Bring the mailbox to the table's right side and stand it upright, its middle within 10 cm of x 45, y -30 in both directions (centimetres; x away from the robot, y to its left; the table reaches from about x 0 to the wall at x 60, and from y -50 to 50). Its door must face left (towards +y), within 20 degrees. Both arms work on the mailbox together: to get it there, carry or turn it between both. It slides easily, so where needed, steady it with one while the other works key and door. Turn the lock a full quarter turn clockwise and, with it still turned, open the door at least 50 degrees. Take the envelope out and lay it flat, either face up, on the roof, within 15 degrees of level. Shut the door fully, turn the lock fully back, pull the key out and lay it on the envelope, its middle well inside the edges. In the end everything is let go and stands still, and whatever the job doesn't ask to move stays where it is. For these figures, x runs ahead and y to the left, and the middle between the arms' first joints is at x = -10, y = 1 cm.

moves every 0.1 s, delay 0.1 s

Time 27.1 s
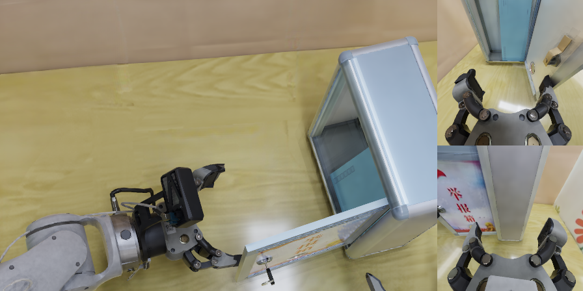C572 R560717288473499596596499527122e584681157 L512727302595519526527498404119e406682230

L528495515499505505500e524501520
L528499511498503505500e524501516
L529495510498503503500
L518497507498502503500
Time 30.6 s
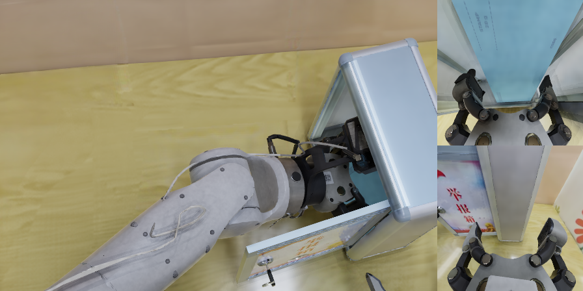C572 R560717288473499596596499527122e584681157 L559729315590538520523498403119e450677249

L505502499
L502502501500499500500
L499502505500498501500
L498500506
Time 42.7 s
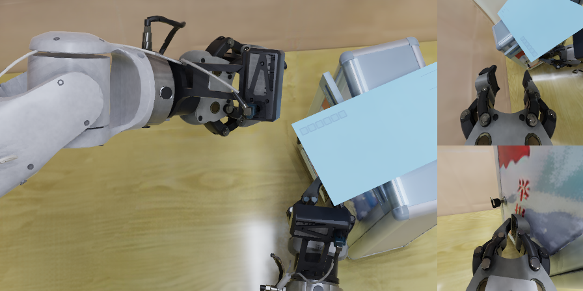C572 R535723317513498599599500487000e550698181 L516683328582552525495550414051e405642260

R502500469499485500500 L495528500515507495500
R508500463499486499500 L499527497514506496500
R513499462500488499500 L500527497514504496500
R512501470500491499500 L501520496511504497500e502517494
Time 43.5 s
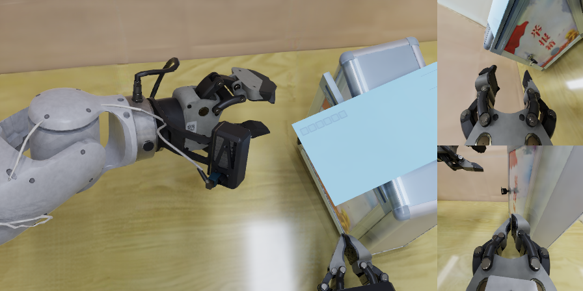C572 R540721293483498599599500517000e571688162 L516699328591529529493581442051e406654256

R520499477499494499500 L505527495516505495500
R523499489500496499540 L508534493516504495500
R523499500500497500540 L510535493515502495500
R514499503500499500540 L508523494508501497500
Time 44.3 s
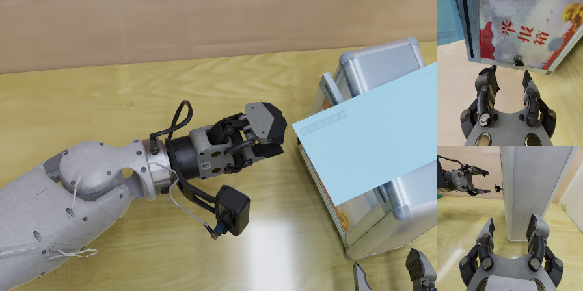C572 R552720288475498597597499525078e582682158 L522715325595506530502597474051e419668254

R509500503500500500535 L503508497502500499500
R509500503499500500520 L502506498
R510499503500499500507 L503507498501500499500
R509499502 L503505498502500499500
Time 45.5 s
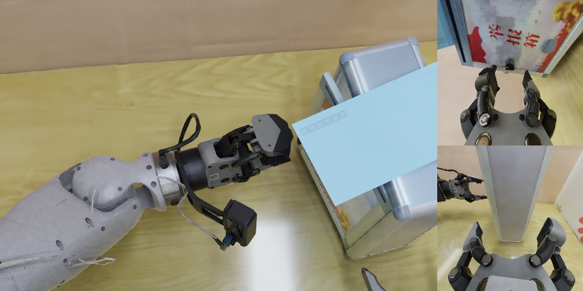C572 R560719290474498597597499526119e586682159 L524720324595502530504598479051e425672253

hold
R500500504 L501501499501496499485
R499500508 L502502499501492499485
R496500514 L509503498499492500490
R494500517 L513502500499493500500
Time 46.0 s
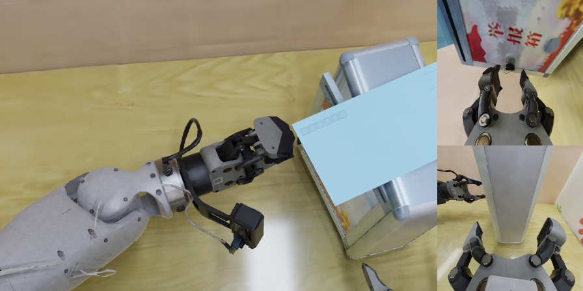C572 R560720292474498597597499526119e586683161 L525720324593501538507598480037e424673252

R496499514 L511501500500496500500
R497499511 L509501500
R497500510 L507501502
R496500510 L506500502
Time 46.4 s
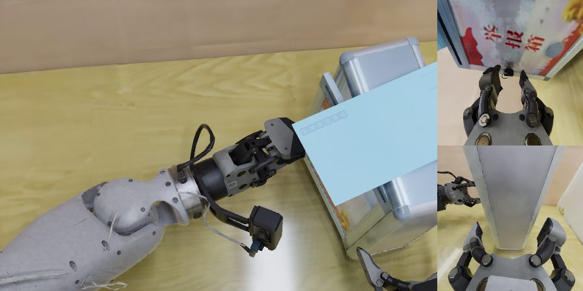C572 R558719297474498596596499526119e585686164 L528720325591501542508598481037e425674251

R497500508 L505500502
R497500507 L504500503
R498500507 L503499502
R497500507 L501499502
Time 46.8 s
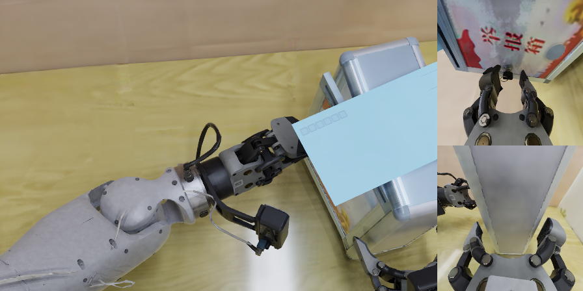C572 R557719300474498596596499526119e585688167 L530721325591501542508598481037e427674252

R497501506
R498501503500500500483 L500499501500500500463
R499500501499500500483 L500499501500500499463
R499500500499500500487 L500500500500500500476
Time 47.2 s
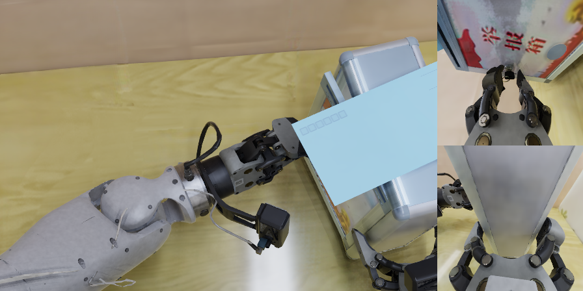C572 R557719302474498597597499526116e584689168 L530721326591501542508598481024e427674252

R499500500500500500487 L501501499500500500480
R499500499500500500487 L501501499500500500480
L500501499500501500480
hold
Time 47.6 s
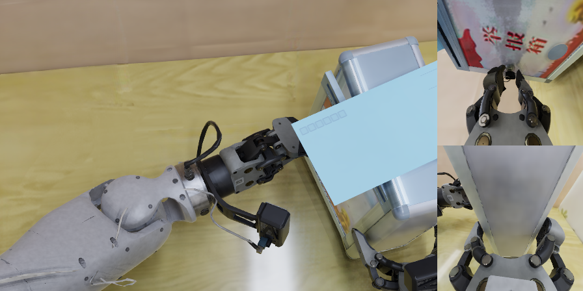C572 R557719302474499597597499526116e584689168 L530720326590501543508598481020e427674252

hold
hold
hold
L503501501500502500490
L506501502500505500490
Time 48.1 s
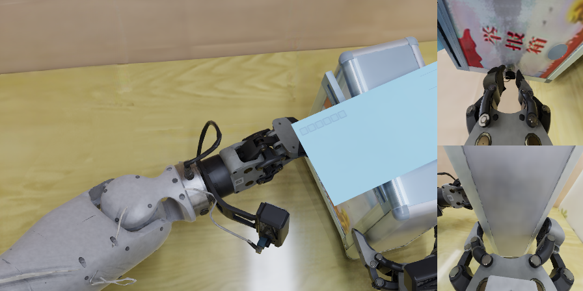C572 R557719302474499597597499526116e584689168 L530720326591501542508598481020e428674252

L507500503500506500490
L507500503499506501490
L505500502500504501490
L505500502500504500490
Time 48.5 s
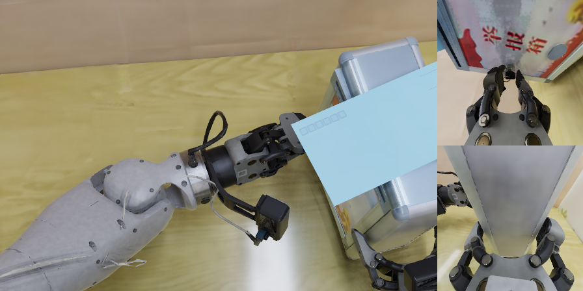C572 R557719302474499597597499526116e584689168 L533720327594501535506598480020e434673253

L506500503500505500490
L505500502500503500490
L503500501480501493490
L501500500460500487490
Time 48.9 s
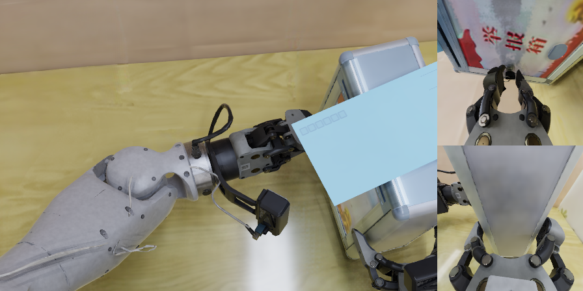C572 R557719302474499597597499526116e584689168 L534720328595501530505598480020e439673254

L501500500453499485490
L500501500453499485490
L500501500453499484490
L500501501453499484490
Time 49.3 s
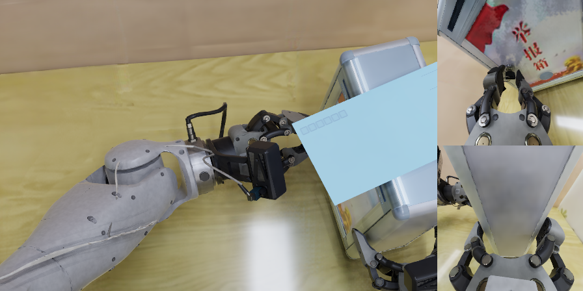C572 R557719302474499597597499526116e584689168 L535719327596502529523556420020e440674253

L500502501453499485490
L500502501453499486490
L500503501454499486490
L500503501456499486490
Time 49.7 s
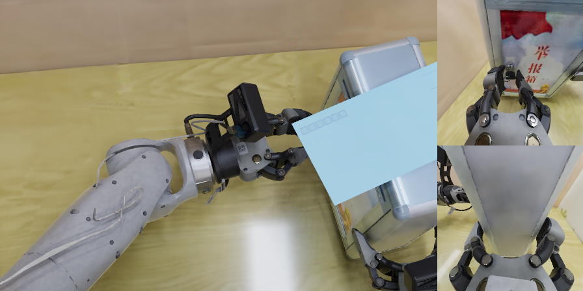C572 R557719302474499597597499526116e584689168 L535718327596501528527486405020e442676251

L500504500475499493490
L500504500493499499490e501506494
L500504499
L500504500
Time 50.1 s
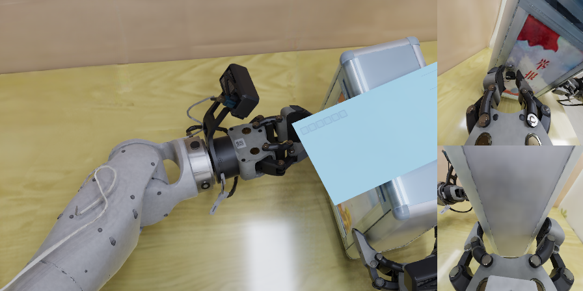C572 R557719302474499597597499526115e584689168 L535718328596500528525456414020e444678249

L500504499
L500504499
L500505499
L500505499
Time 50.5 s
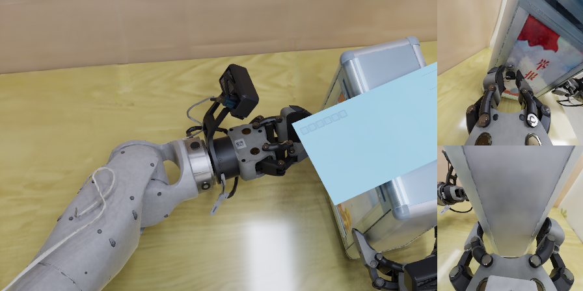C572 R557719302474499597597499526115e584689168 L535718328596500528525456414020e444678249

L500504499
L500504499
L500504499
L500505499
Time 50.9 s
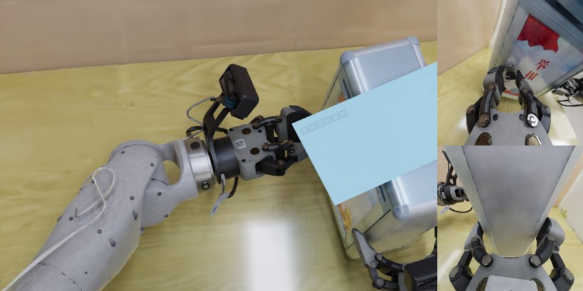C572 R557719302474499597597499526115e584689168 L535718328596500528525456414020e444678249

L500505499
L497502499505500503490
L493500498511500505490
L488500496509500504490
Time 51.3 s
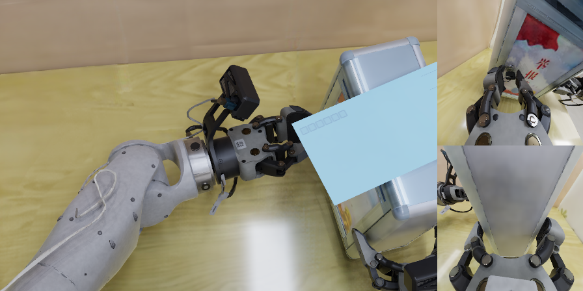C572 R557719302474499597597499526115e584689168 L535718328596500528526458413020e443678249

L485501496504500502490
R503500501 L482500495
R504500501 L480500495
R503500501 L479498497502499501490
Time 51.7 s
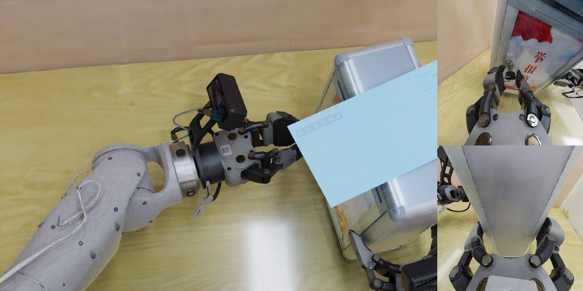C572 R556719302473499596596499527115e584689168 L529718325596502528527467409020e435680246

R503500501 L480496500503499502490e476497498
R503500501 L476489503504500506490e466492500
R502500501 L471482505504501511490
L478483506503500507490
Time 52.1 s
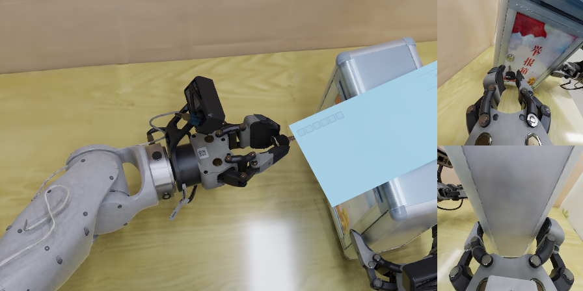C572 R556719302474499596596500526115e584689168 L520716324596507527528472408020e425679245

R501500500500500500514 L485476507502499507490
R501500500500500500506 L486472507500499512490
L485464509501500511490
L490462507500499511490
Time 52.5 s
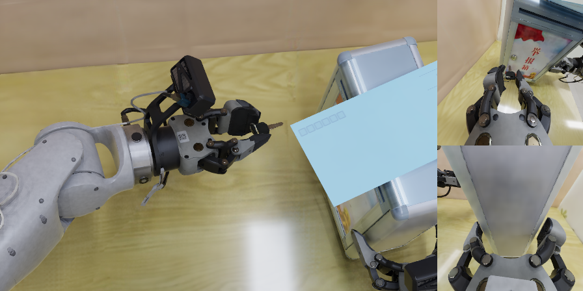C572 R557719302474499597597499526119e584689168 L514708326594521527532477408020e413675245

L494461505498498512490
L497456503498499511490
R499500497 L499457503498499512490
R500500495 L501458502498498512490
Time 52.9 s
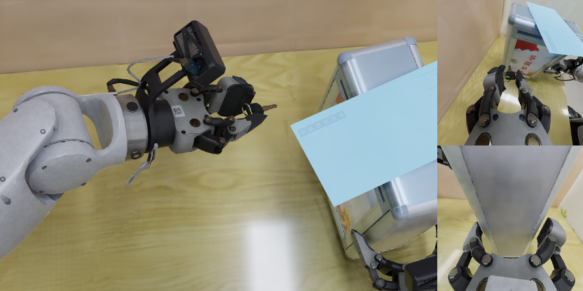C572 R557719302474499597597499526119e584689168 L512697327589536528537478410020e407669247

R501500494 L503458501498498511490
R503500490 L511464497498498511490
R504499485 L520467494498498512490
R504500486 L522473491498500509490
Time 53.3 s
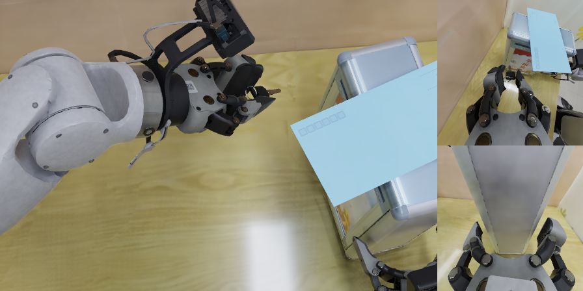C572 R558719299474499597597499526119e585688166 L515683326578555529545482412020e408660254

R504500485 L526479490499500508490
R504500484 L529486489499498508490e526493516
R505501482 L536485485499499508490e532493517
R503500488 L523489491499500505490
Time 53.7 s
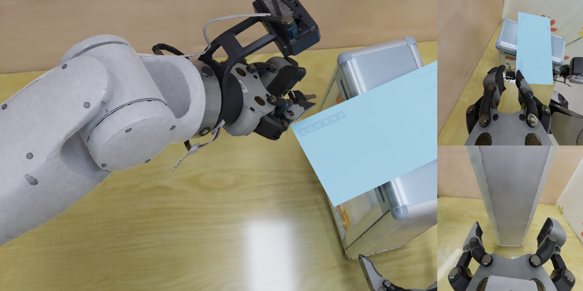C572 R559719293474499597597499526119e586684162 L525677322570566528549485414020e416655260

R503500489 L523490493500500505490
R504499486 L527494493499498507490
R504500485 L532492489499499507490
R503500489 L527497493499499505490
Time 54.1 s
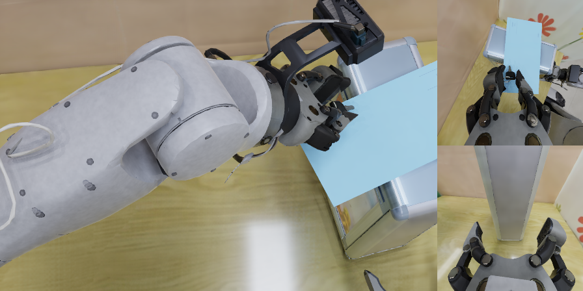C572 R560719289474499597597499526119e586682159 L534675318565571528550488414020e425652265

R502500493 L523501498500499503490
R501500494 L520503499
R500499496 L511501500
L508502501
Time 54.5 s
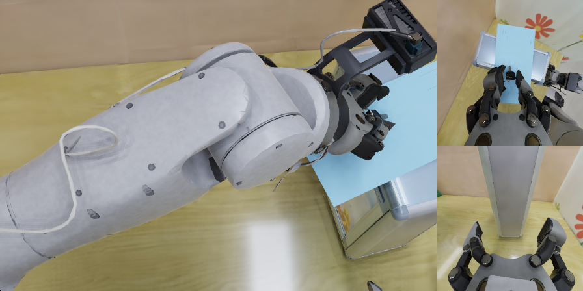C572 R561720286474499597597500526119e587679157 L544675316560575528551490415020e435649267

L508503503
L509503502
L507503502
L506502501
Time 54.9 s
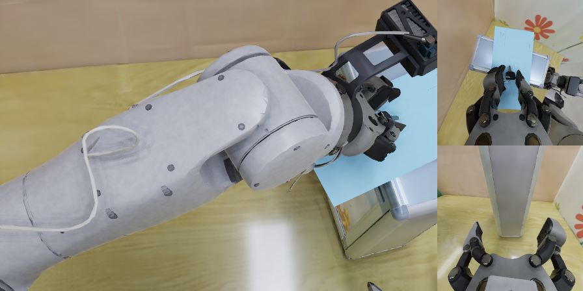C572 R561720285474499597597500526119e587679156 L547677316560575528552490415020e438649267

L503501501
L504502501
L505503502
L505502501
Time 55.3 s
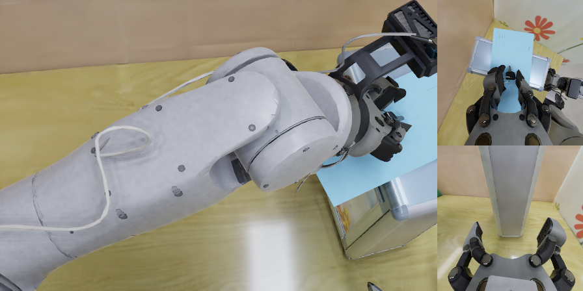C572 R561719285474499597597499526119e587679156 L549678316560575528552490415020e440649267

L502500501500500501522
L500499501500500501522
L500498501500500500519
L500499501500499500505
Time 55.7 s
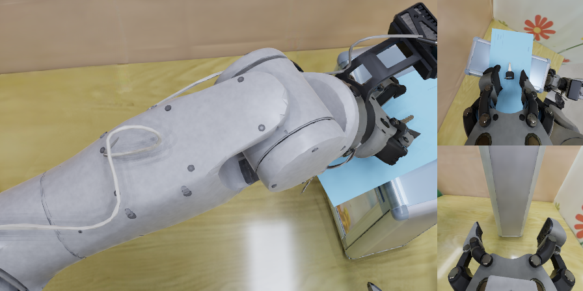C572 R561719285474499597597499526119e587679156 L550679316560575528552491415039e441649267

hold
hold
hold
hold
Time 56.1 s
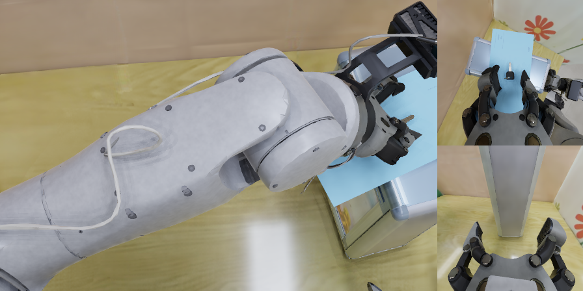C572 R561719285474499597597499526119e587679156 L550678317560575528552490415041e441649267

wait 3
L498496500
L495492499
L488484498501501499500
L482479499
L473480501503502498540
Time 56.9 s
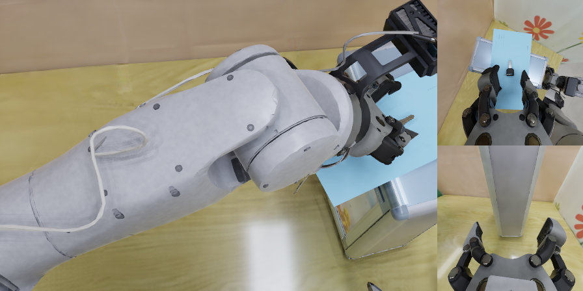C572 R561719285474499597597499526119e587679156 L549676316560575528552491415041e439648268

L468483502505503498540
L472490502504502498540
L476493501503502498540
L478495501503503499536
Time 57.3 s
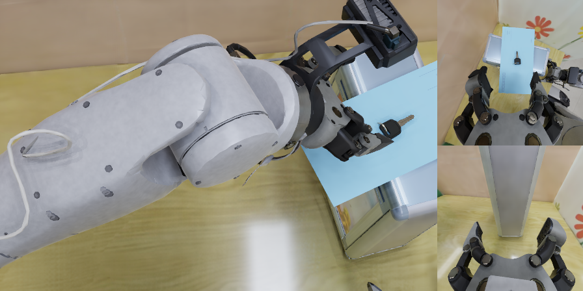C572 R561719285474499597597499526119e587679156 L538669316562572530549494413084e429648267

L478495503503502499523
L483496502503502498508
L486498501
L490499501
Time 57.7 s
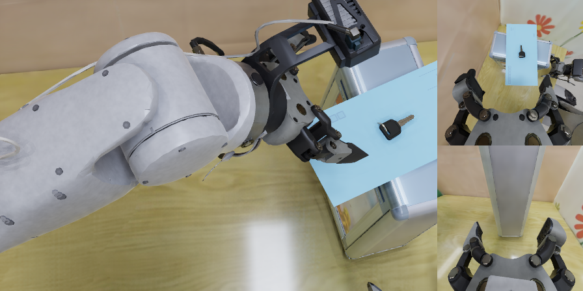C572 R561719285474499597597499526119e587679156 L530666317565569531545498411120e421649265

L492498501501501500500
L492499500
L491499501501501499500
L492499501
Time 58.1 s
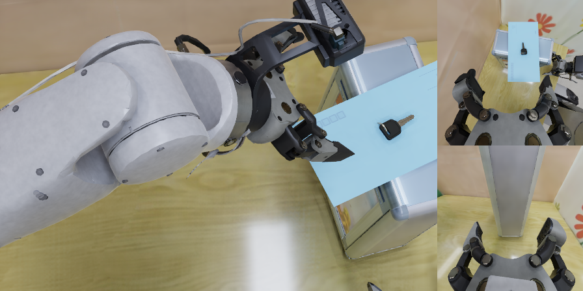C572 R561719285474499597597499526119e587679156 L527666317566569531544499410120e418649264

L492499501501501499500
L495499500
L497500500
hold
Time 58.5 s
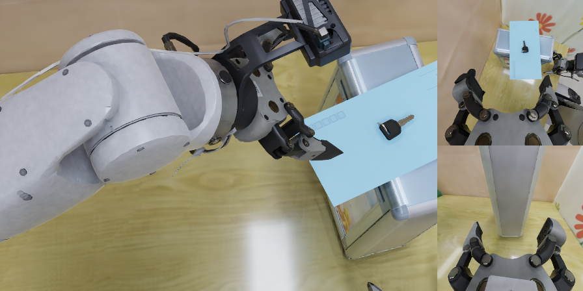C572 R561719285474499597597499526119e587679156 L524665317567568531543500410120e415649263

hold
hold
hold
hold
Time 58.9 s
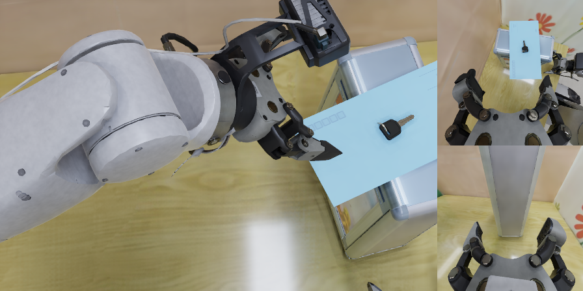C572 R561719285474499597597499526119e587679156 L524665317567568531543499410120e415649263

hold
hold
hold
hold
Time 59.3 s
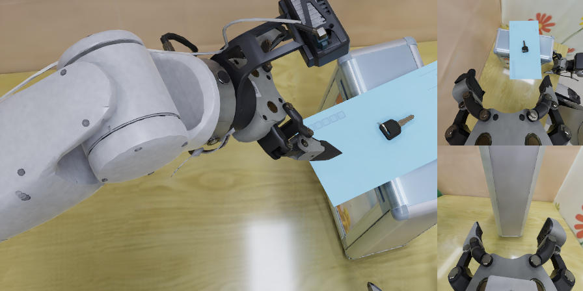C572 R561719285474499597597499526119e587679156 L524665317567568531543499410120e415649263

hold
hold
hold
hold
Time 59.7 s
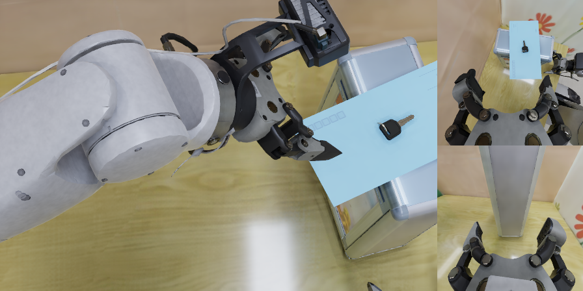C572 R561719285474499597597499526119e587679156 L524665317567568531543499410120e415649263

done
